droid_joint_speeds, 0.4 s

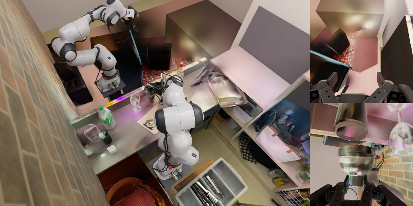R joints 23 -8 38 -149 122 130 34, 166 71 257, -20 92 -33, -98 -21 -1, 36. L joints 4 -65 6 -159 4 123 6, 349 531 417, 50 3 -87, 1 -100 -2, 90. Camera -283 -635 1368, 30 42 -86, 81 -58 0

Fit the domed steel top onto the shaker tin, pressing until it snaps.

[-0.01, 0.06, -0.01, 0.02, 0.03, 0.03, -0.05, 1.00, 0.00, 0.00, 0.00, 0.00, 0.00, 0.00, 0.00, 0.00]
